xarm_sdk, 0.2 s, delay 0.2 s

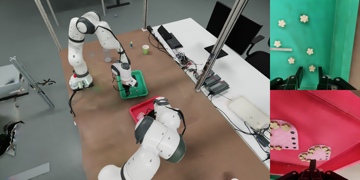R 369 -85 44, -42 55 -72, -81 -58 2, 0. L 322 214 19, 0 0 -100, -13 -99 0, 33. Camera 48 -609 1196, 24 56 -79, 92 -40 0
right.set_servo_cartesian([368.7, -84.8, 43.6, 178.1, 43.8, -55.7])
right.set_gripper_position(0)
left.set_servo_cartesian([322.0, 214.3, 18.7, 179.8, 0.2, -7.2])
left.set_gripper_position(323)

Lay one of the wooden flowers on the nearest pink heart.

right.set_servo_cartesian([367.2, -81.1, 44.3, 180.1, 45.0, -53.4])
right.set_gripper_position(4)
left.set_servo_cartesian([329.0, 212.4, 12.7, 180.2, 0.0, -8.1])
